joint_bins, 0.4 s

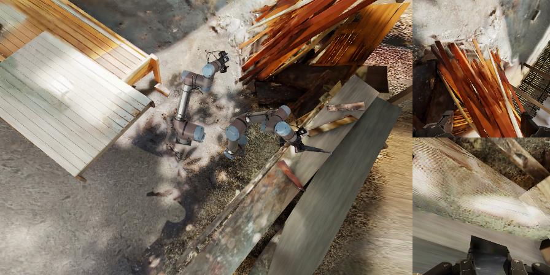R joints -211 -81 -39 -108 111 -24, -224 -575 478, -2 -73 -68, 100 1 -5, 38. L joints -100 -72 -59 -77 75 67, 364 13 497, 79 -40 -46, 59 30 75, 87. Camera -804 84 1822, 37 -1 -93, 16 -98 8

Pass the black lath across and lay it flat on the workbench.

120 128 128 127 128 131 1 128 128 128 128 128 128 254
